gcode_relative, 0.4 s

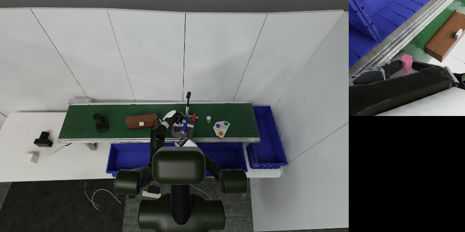R 317 2 88, 61 49 -62, 18 68 71, 15, tips -4 128 169, -7 163 174, -15 118 112, -34 121 109, -54 124 107. L 459 -39 126, -15 -84 -53, 98 -19 1, 23, tips 5 132 166, 8 175 171, 20 125 109, 38 127 108, 58 129 106. Camera -161 9 1270, 51 2 -86, -1 -100 -2

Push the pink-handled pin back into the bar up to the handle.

T1 G91 G1 X9.8 Y-2.3 Z-0.2 A0.0 B0.0 C0.0 S0.0
T2 G91 G1 X0.0 Y0.0 Z0.0 A0.0 B0.0 C0.0 S0.0
